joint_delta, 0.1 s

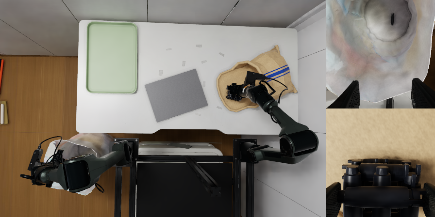R joints 13 101 -47 -12 34 35, 304 -258 67, 19 -4 -98, -19 -98 1, 71. L joints 104 103 -53 5 39 23, -85 617 82, -10 10 -99, 96 -24 -12, 44. Camera 160 190 1116, 4 -6 -100, 2 -100 6

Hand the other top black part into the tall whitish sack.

R500500500500500500459 L432461532493524457501
